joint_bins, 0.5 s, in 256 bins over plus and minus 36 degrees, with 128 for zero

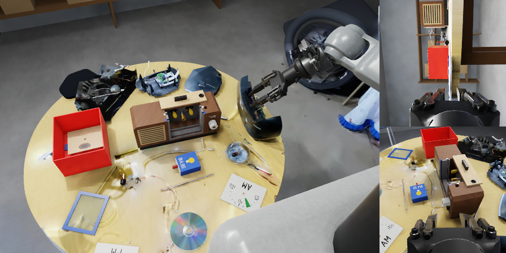R joints -13 23 -19 90 33 -26 -65, 527 -214 225, 22 66 -72, 96 -29 3, 47. L joints -67 70 151 -82 66 4 -62, 186 367 1, 100 9 -1, -1 0 -100, 24. Camera -6 195 891, 58 -20 -79, -33 -94 0

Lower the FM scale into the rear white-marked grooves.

128 128 128 128 128 128 128 131 126 132 123 127 133 124 132 0
